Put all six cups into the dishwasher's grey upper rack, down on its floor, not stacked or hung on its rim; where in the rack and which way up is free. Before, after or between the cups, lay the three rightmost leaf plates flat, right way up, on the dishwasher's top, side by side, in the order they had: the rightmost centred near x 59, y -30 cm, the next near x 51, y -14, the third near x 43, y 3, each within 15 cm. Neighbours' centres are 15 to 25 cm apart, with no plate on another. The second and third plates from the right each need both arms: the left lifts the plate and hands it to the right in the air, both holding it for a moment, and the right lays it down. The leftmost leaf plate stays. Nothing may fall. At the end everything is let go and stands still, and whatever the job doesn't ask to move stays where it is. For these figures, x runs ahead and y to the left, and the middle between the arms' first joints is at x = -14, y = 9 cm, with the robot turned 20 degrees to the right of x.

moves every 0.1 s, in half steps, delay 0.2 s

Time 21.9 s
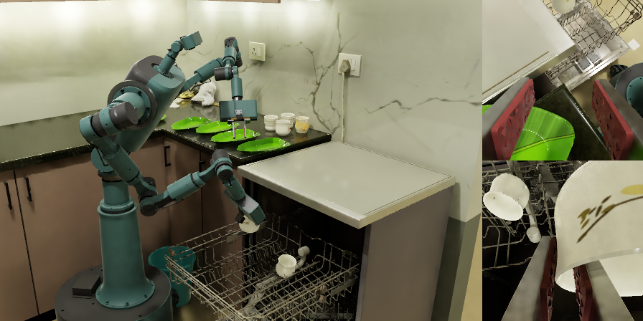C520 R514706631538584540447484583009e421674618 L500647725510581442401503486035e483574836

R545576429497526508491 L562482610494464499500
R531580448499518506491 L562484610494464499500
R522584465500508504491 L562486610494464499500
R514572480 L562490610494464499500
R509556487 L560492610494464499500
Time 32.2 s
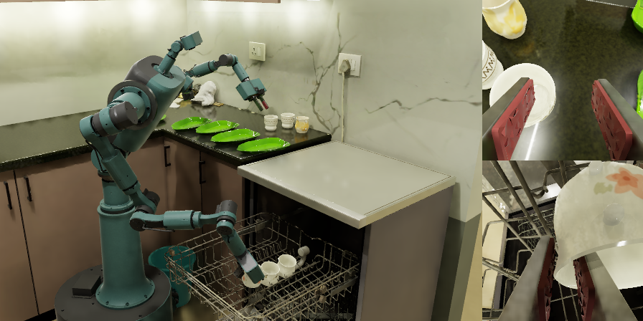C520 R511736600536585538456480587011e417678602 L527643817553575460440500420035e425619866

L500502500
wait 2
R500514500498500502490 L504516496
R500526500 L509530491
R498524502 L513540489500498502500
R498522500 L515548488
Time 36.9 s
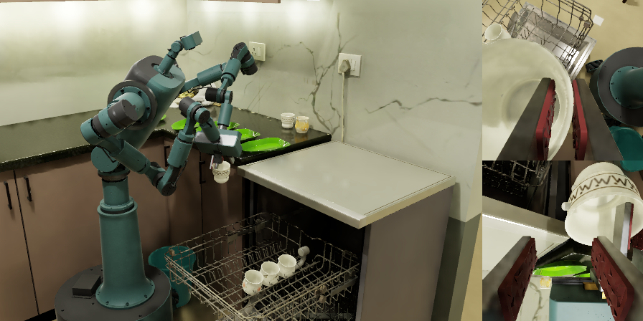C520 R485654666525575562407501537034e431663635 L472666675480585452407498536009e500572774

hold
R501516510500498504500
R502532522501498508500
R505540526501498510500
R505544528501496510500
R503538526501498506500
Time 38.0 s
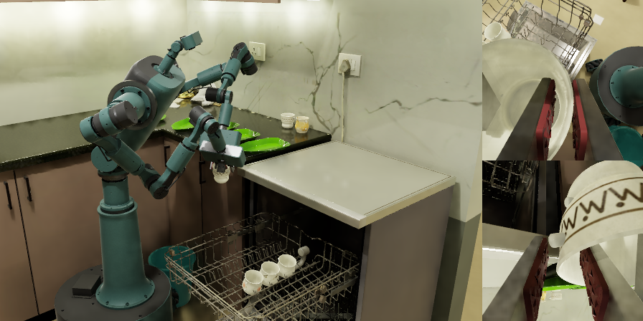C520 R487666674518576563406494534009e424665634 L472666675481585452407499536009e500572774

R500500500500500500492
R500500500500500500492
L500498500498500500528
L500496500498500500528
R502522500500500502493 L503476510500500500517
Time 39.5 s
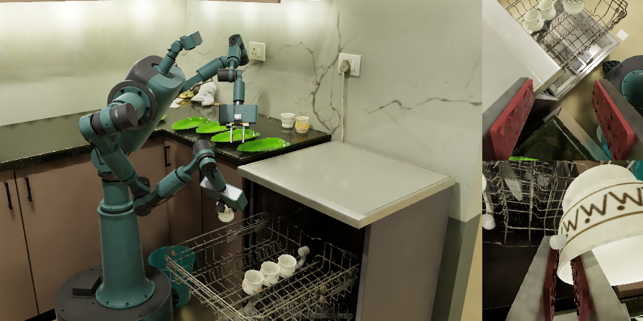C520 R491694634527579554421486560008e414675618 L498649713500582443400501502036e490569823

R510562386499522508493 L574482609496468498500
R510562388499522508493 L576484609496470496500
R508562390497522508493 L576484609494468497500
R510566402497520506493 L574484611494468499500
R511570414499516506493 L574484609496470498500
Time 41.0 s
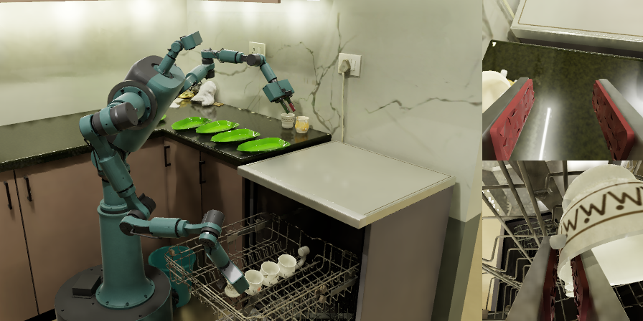C520 R496736588532584544445479581007e411680597 L558641800550575457434501425036e456589862

L517502524500492500500
L502502504e502490500
hold
hold
hold
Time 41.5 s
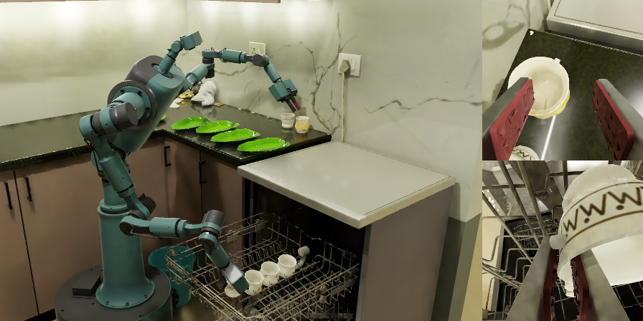C520 R496736588532584544444479581007e411680597 L564643810554575461441500419036e457588861

hold
hold
hold
R500512500 L508520495
R500526500498502500493 L515542488
R500524500 L517554486
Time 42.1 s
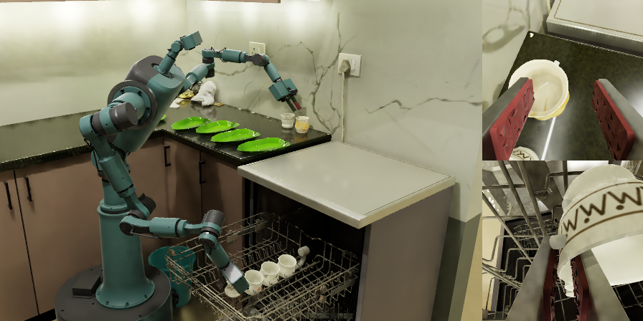C520 R497736588533584543444480581007e411680597 L566643809555574461442500419036e458588861

R500520500 L519558486
R500512500500500500522 L515552488498502500500
R500502500500500500522 L511544491
R502478498500500500513 L506522495500500500464
R505456493 L500506498500500500464
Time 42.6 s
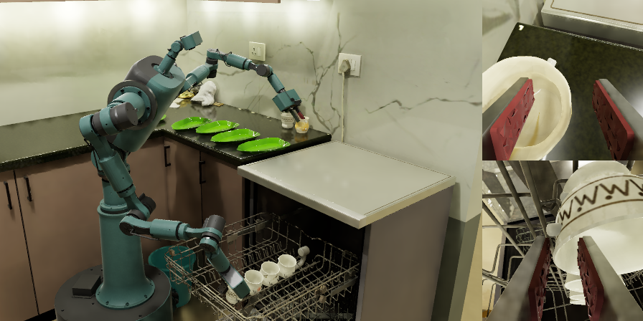C520 R497740588533584542445481581029e411680597 L570656806554574460441500419036e462588859

R493426495500496498500 L500500500500500500479
R482404500500494496500 L500500500500500500489
R483406544501488494500 L500500500500500500489
R487412586501482492500 L500500500500500500489
R488414598501480490500 L498478498
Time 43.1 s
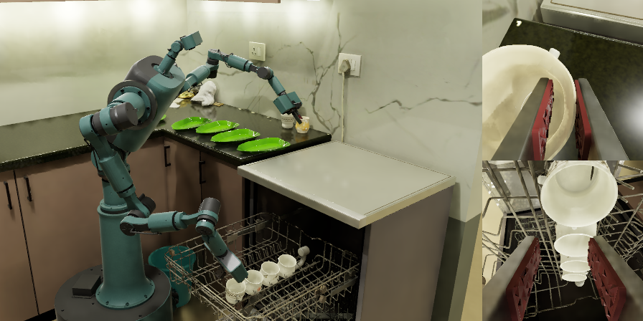C520 R495720590533583544441482578029e412679598 L570657806555574460441500419011e463588858

R486414598501480490500 L496456496
R487414600501480490500 L486428479502504500490
R489414600501480490500 L476408462502508500490
R488414598501480492505 L453444433502518500490
R488412598501480490505 L432486407504528500490
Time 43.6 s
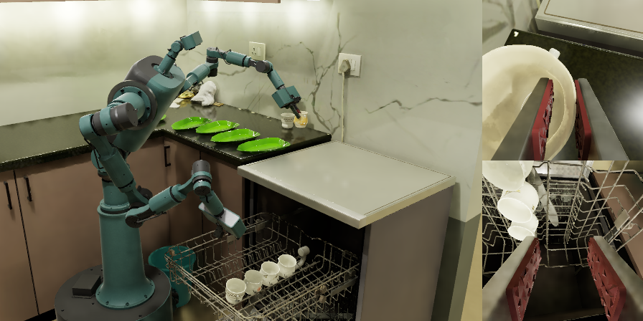C520 R491697618531580551425487565029e414677610 L566644801552575459439500421011e462586859

R488412598501480490500 L427506397504530502490
R486414598501480490500 L427510397504530502490
R488412598501480490500 L425510397504532500490
R489412600501480490500 L425512399504530500490
R488416596501482490500 L425514399504530502490e531466475
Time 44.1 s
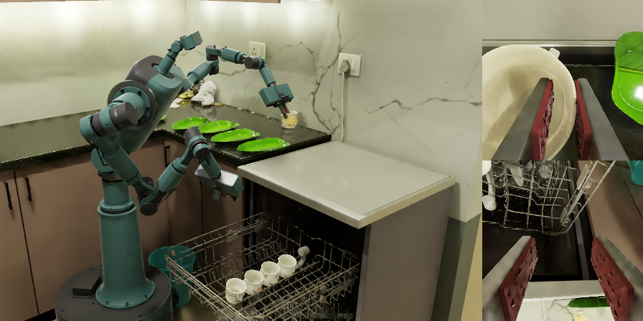C520 R487673645527577558413494550034e421672623 L547643774539577449419502441011e464582857

R489418590501482490500 L425512397504530502490e539460466
R491438567501486492500 L427510397504530502490
R495458547502490496500e514472539 L425512397506532501490
R498480522e505482526 L423512398504532502490
R499494506 L425512397504530500490
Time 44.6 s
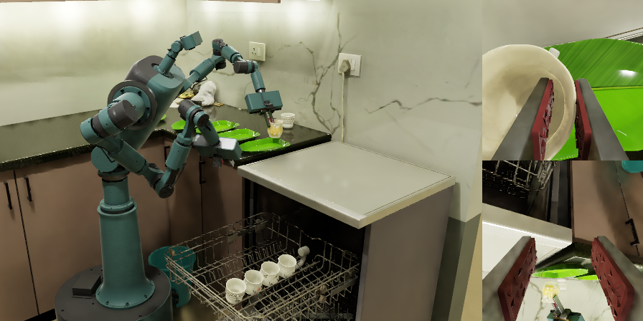C520 R485655665525575562407500537034e429664634 L526647746522579443406503467011e474574847

L425514397504530502490
L423514398504532502490
L423514398504532502490
L423514398504532502490
L423518398506530501490
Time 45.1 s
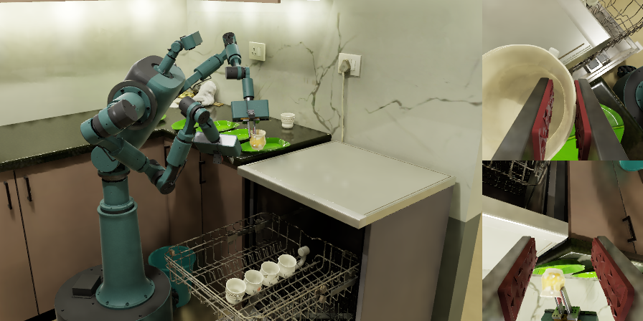C520 R485654666525574562407501536034e430662637 L505650718504582442400502496011e488566825

L423522398506530499490
L423532400504528502490e538520387
L423538402504528502490e534536386
L426544409502526502490
L431548415502522502490
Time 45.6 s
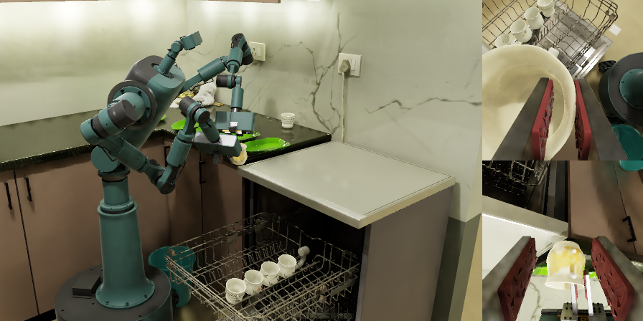C520 R485654666525574562407501536034e430662637 L485657690488584447403501523011e498566796

L451538437502516502490
L465526457502512500490
L482512480502506500490
L493504495e504512496
hold
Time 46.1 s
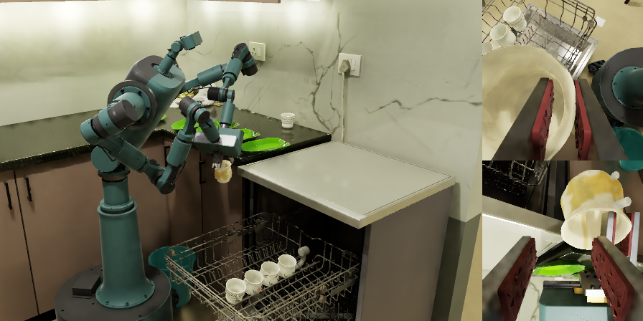C520 R485654666525574562407501536034e430662637 L473665675480585451407500537011e501573776

hold
hold
hold
R501514510498500502500
R502530522499500506500
R505538528499500508500
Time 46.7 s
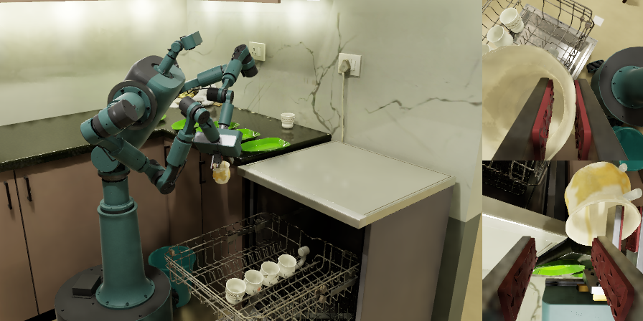C520 R485654667525574562407501536034e429662637 L473665675480585451407500537011e501574776

R505540530499500508500
R505534524
R504530518
R501518510500498500466
R500506502500500500466e493496509
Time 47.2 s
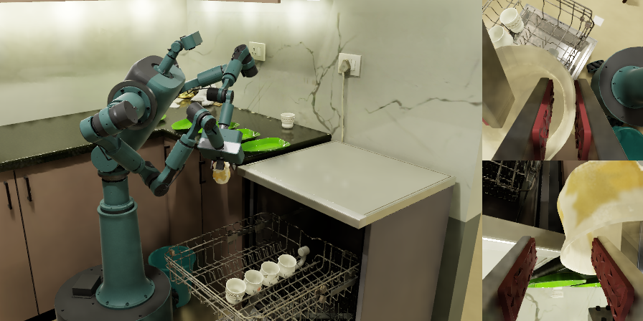C520 R486664674521576562407496536034e424664637 L473665675480585451407500537011e501574776

R500502500500500500481e495496511
R500500500500500500490
R500500500500500500490
R500500500500500500490
L500498500500500500525
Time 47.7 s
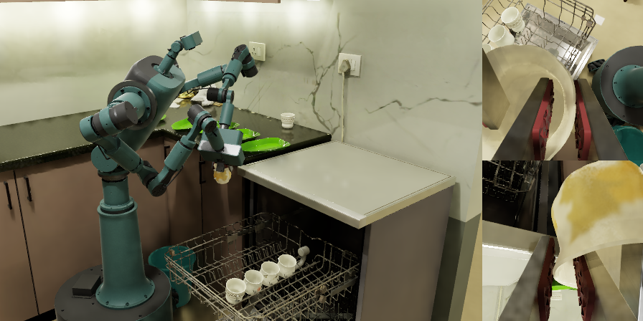C520 R486665674520576562406496535011e422664637 L474665675481585451407500537011e501574776

L500496500500500500525
R502522502500500500491 L503476508500500500515
R502544504500500500491 L508458517
R506574479492494497491 L523448548498494498500
R511594457483488494491 L536442575498486498500
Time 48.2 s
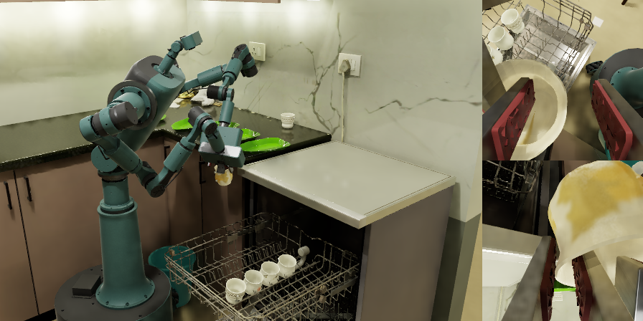C520 R487669674521576562407496536009e420666634 L474661676480585450407499536035e500572782

R514604440477488494491 L550460595498478498500
R513608434477486492491 L558480610496474498500e480500637
R511608436477486492491e477524450 L560486614496472498500e471516644
R512606438477488494491e477518456 L560486614496472498500
R509602451483490494491 L558486614496472496500
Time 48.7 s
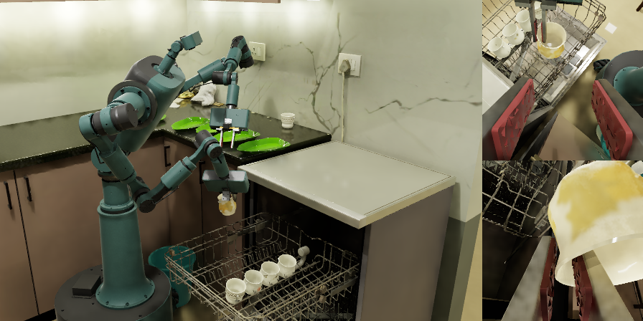C520 R490694661519585550403508524009e415673622 L485651699490583446402501519035e496568807

R504600461485492496491 L558486614496470496500
R496594480490494499491 L560486614496470498500
R494588497496496498491 L560486614496472498500
R492572505 L559486616496472498500
R490556505 L557486617496470498500
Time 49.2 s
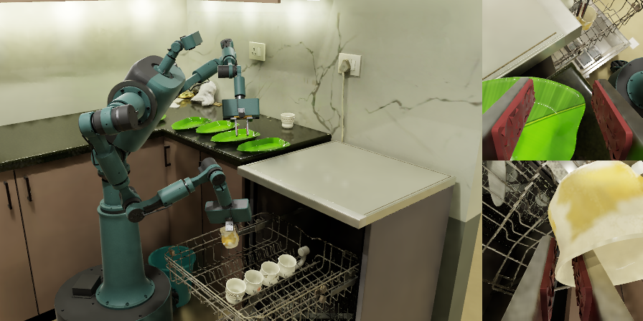C520 R492723652520590540402515514009e408677613 L502648734508581442401502489035e477577843

R494528503 L556486615496470498500
R498506502e497498510 L556488615496472498500
Re499498510 L556488615496470498500
L557488617496470498500
L555490617496472498500
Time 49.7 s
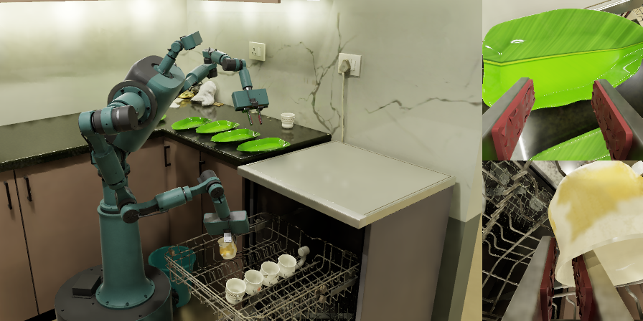C520 R490731653519590540402515514009e405677612 L518645765525579444408502462035e455590862

L555490615496472498500
L556494615496472498500
L555496615496472500500
L555498615496472500500
L555500615496470498500
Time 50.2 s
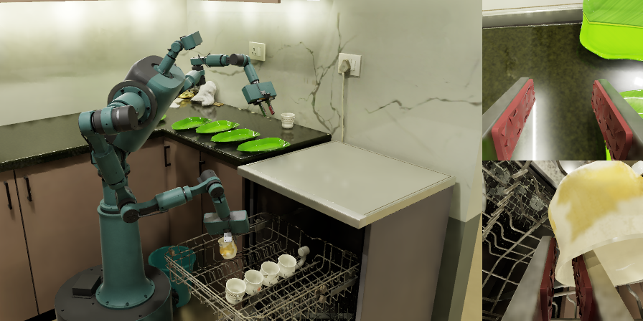C520 R490731653519590540402515514009e405677613 L533643797540577451422501438035e442600867

L552502609496472498500
L549504605498476498500
L537504579498482498500
L524502552498486500500
L511500525500494500500
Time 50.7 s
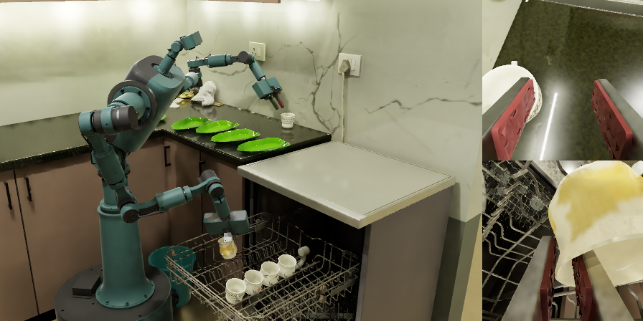C520 R490731653519590540402515513009e405677613 L547643825553575460439500421035e438602867

L503500506
hold
hold
hold
R500512500 L507522493
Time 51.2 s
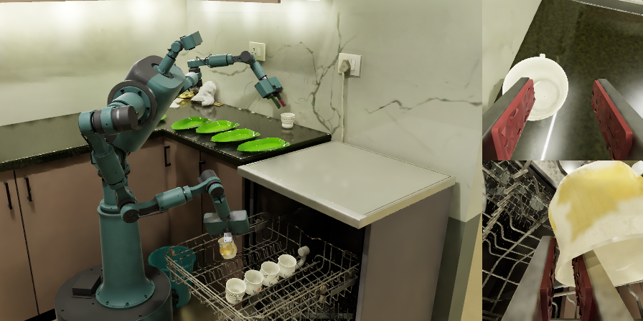C520 R490731653519590540402515513009e404677612 L548643829554575461442500419035e439602867

R498526498 L515544488
R498526498 L517554488
R500522498 L519556486
R500510500498502500520 L515550488
R500502500498500500520 L511542491
R498482502500500500512 L506522495500500502464
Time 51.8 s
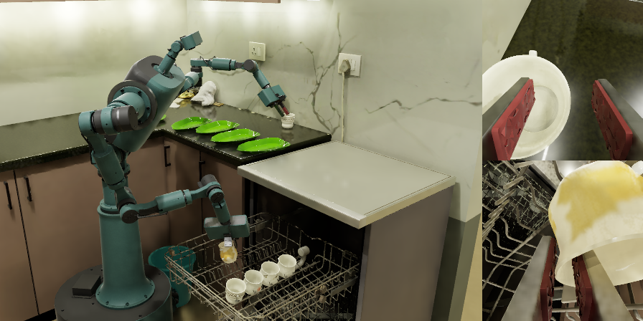C520 R490736653519590539402515514017e404677612 L553656825555574461441500419035e442601867

R494462505 L500506500500502502464
R490434497 L500500500500502500480
R487412487 L500500500500500500490
R490396501508506501500 L500500500500500500490
R494386519516510502500 L500500500500500500490
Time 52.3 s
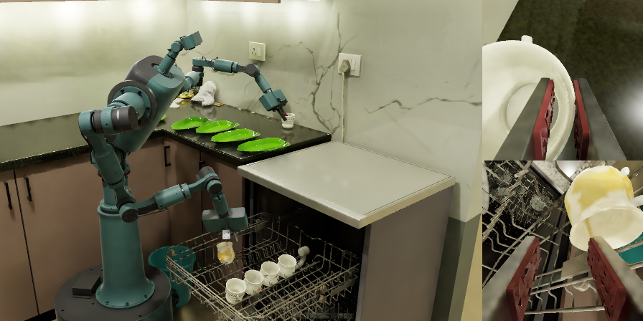C520 R488723652519590539402515514029e405676615 L554659825554574460441500419010e444600866

R497384525516508502500 L500476498
R499384524516508502500 L497452494
R497382526516510502505e537474560 L485428473502504500491
R497382526516510502505e541468566 L477410454502510500491
R499382528516510502500 L459446420502520500491
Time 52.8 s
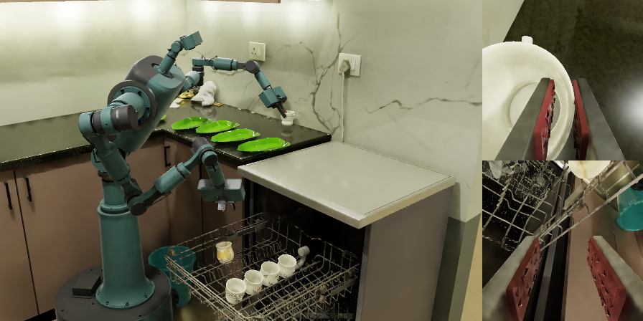C520 R486691658520584550403509524032e411672624 L552650822552576460440499420010e444599866

R499382526516510502500 L442490392504528500491
R497390525516508502500 L437508384504530502491
R499398524514508501500 L437510384504530502491
R500422518510506501500 L437510384504530500491
R499446512508504501500 L437512384504530502491
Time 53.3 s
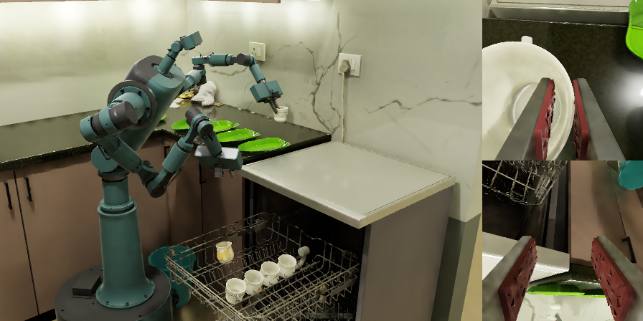C520 R485661665524577560406502534033e423663638 L538644794541577451423501437010e446596866

R499472506 L437512384504530502491
R500494502 L437512384504530502491e552442478
L435512384504530502491e563428467
Re506508485 L440504386506530497491
Re506510483 L437510384506530499491
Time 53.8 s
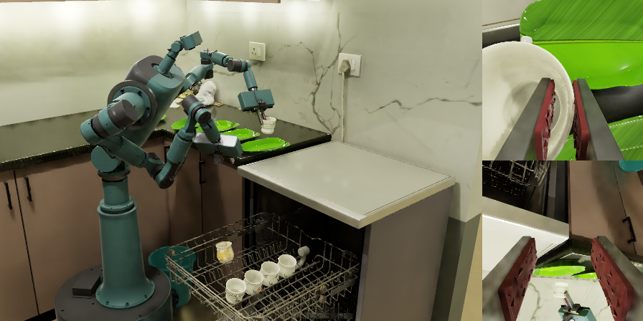C520 R485654666524574562407501536033e428659642 L520648762525579444408501461010e459586859

L437510384504530502491
L435512384504532502491
L435512384504532500491
L435512384504530502491
L435514384506532501491
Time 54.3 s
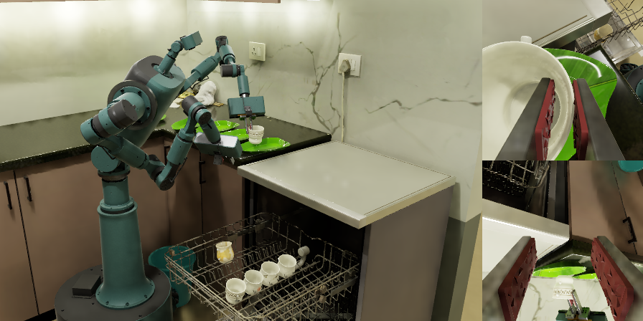C520 R485654666524575562407500536033e429660640 L503650730509581442401502489009e479570838

L433518384506532501491
Re507506487 L431522385504530502491
Re507506487 L434528386504528502491
L436536388504528502491
L438544394504526502491
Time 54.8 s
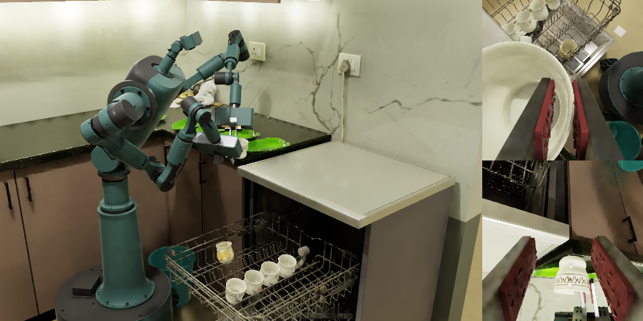C520 R485654666524575562407500536033e429660639 L486655699492584446401501517009e495564805

L439550402504524502491
L454540426502518502491e515552416
L466528449502512502491e508546447
L483516476500506500491
L495504494
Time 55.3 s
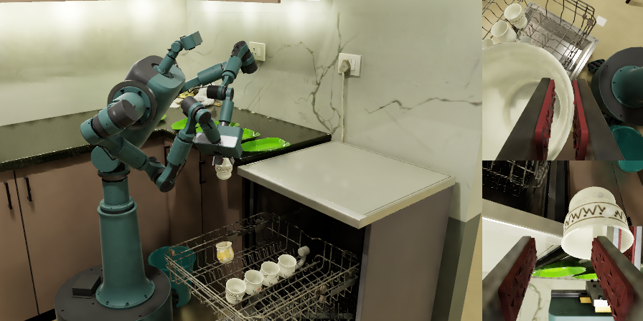C520 R485654666524575562407500537033e429661639 L473665676481585451406499535009e500571778

hold
hold
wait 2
R501514512498498502500
R502528522499498506500
R503538528499498508500
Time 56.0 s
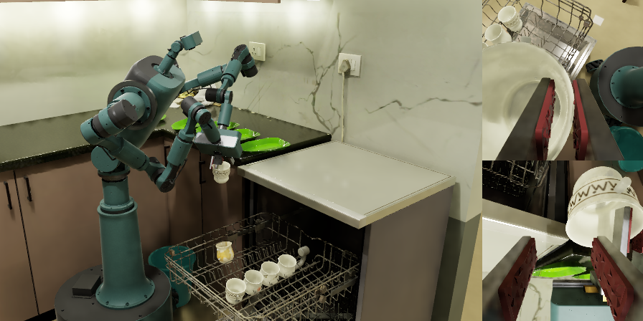C520 R486655667524574562407500536033e428661639 L472666675480585451407499536009e501574775

R503542532499498508500
R505536528499500506500
R504530520
R501518510500498500466
R500508502500498500466
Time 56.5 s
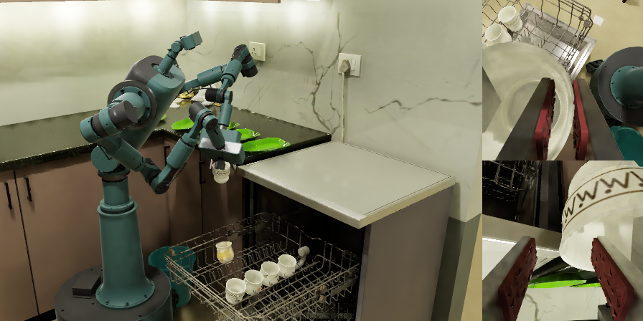C520 R487664674520576562407495536033e424663639 L472666675480585451407499536009e501574775

R500502500500500500481
R500500500500500500491
R500500500500500500491
R500500500498500500491
L500500500500500500527
L500498500500500500527
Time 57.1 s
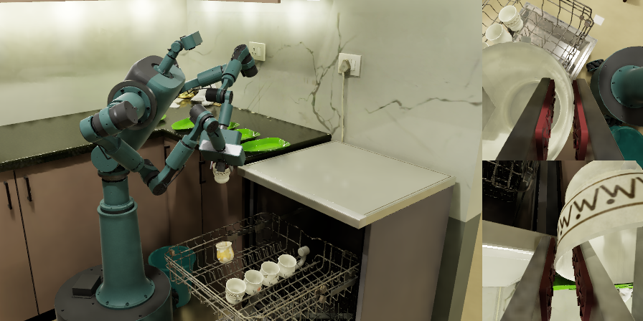C520 R487665675519576562406495535010e422663638 L472666675481585451407500536009e501573776

R500520502500500500493 L503476510500500500517
R502540504500500500493 L506456517
R493564475494494499493 L519448550505494506500
R484580445485490496493 L531446581507488511500
R480588430483488494493 L541462602510482517500
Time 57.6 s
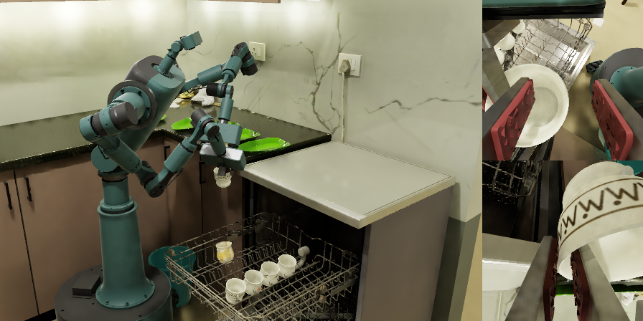C520 R487671674519577561406496534008e419666635 L473659678480585451406499535035e500572782

R478590422481486494493 L547482618512478521500e495532621
R477590418479486494493 L547490622512476521500e487536620
R477588418481486494493e450524445 L545492622512476521500
R478588424483488494493e446518449 L545490622514476521500
R478588428483488494493 L545488622514476521500
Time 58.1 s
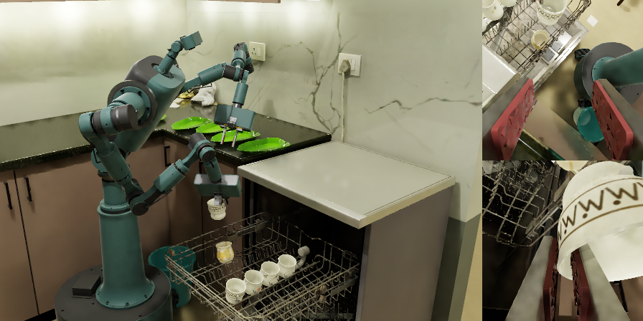C520 R481697652516586549402508519008e407675618 L486652712474586457404478515035e497576813

R479588440485490496493 L545488622512478521500
R481588454488492497493 L545490622512478523500
R482586478492494499493 L545490622512476523500
R484582498 L545488622512476521500
R488566505 L545492620514476521500
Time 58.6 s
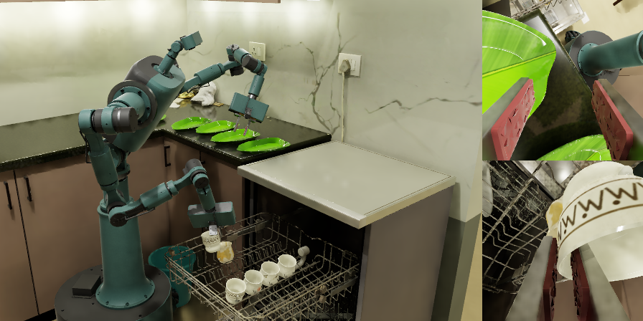C520 R477721638517590540401514509008e395677607 L498649745465585462410458490035e488581834

R493550507 L545494620514476521500
R496526504 L545500620512478521500
R498506500 L543504620512478521500
L541512616512478521492
L540518608512480519492
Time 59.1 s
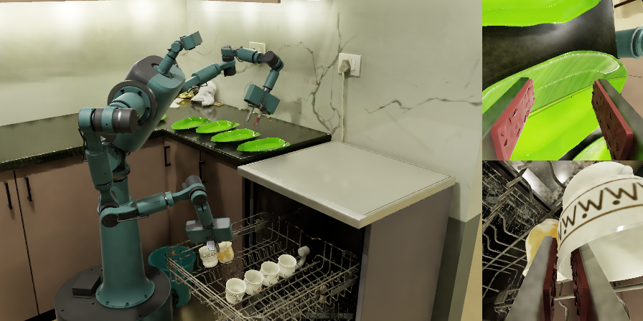C520 R475732640516590540401514509008e390677606 L510648775457583464423446467035e482583842

L529514581510484515495
L518510556505488510500
L509506527502496504500
L500502504
hold
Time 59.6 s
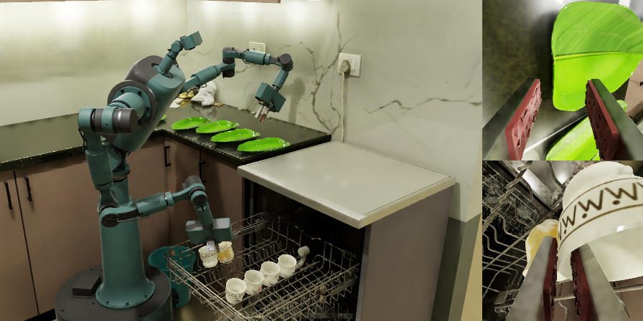C520 R475732640516590540401514509008e390677606 L519651798453580463436440452027e483585842

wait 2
R500514500498500498493 L492514497
R500528500 L485530492
R498526500 L483540490500498502500
R500520500 L481546488
R500512500500500500522 L481540488
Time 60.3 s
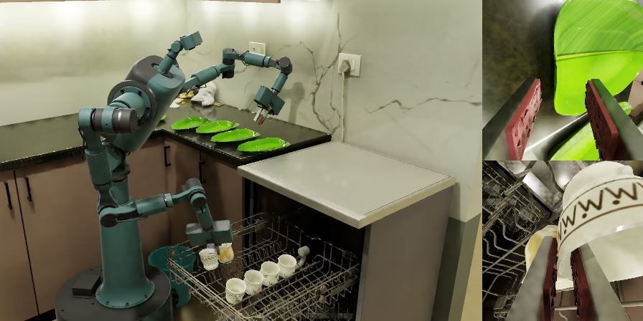C520 R475736640517591539402515509008e389677606 L516656796452580464437440452027e483587842

R500502500500500500522 L481530488
R498484502500500500513 L483524490500500500494
R496470504 L487520491500500500494
R494454499 L489516491500500500489
R491442495 L489514493500500500491
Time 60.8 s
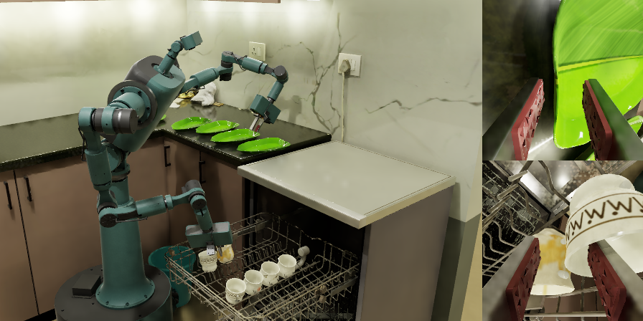C520 R474734640517591539401515509029e389677606 L511665793452580464437440452022e481590845

R493452491 L494508497500500500484
R495464487 L498502498500500500486
R497482492 L500500500
R500496498
hold
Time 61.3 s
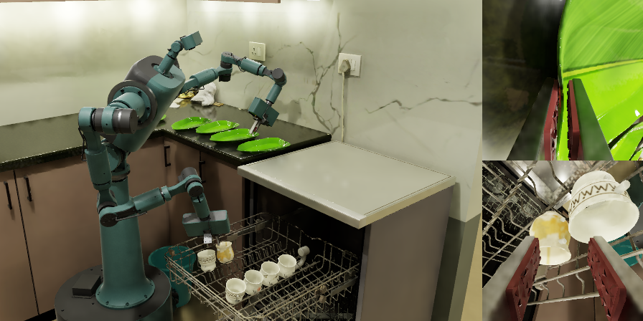C520 R473723638517591539402515509029e389677606 L510667792452580464437440451004e480590845

hold
R505480512501494492500 L500476500
R512458521501490486500 L500454500
R524426534501482476500 L506426485500498500496
R529402545503476468500 L513404470500496498496
R532392551502474464500 L530440426500490498496
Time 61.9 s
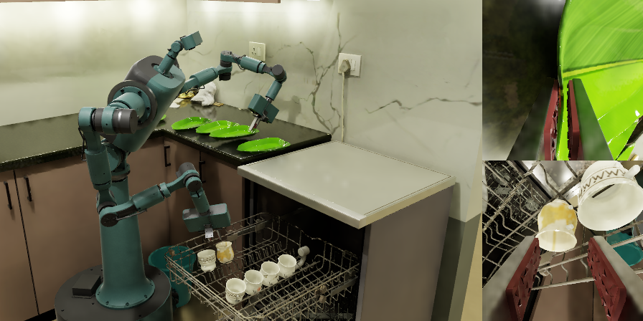C520 R474717641522589540403522503029e390677606 L510660792451579464438439451004e481589845

R534386553502474462500 L544482389500484498496
R534384555502474462500 L545498378500486500496
R534384555502472460500 L546500380500486500496
R534382555502472460500e555496524 L545500378500486500496
R534382555502472462500e565492529 L545500378500486500496
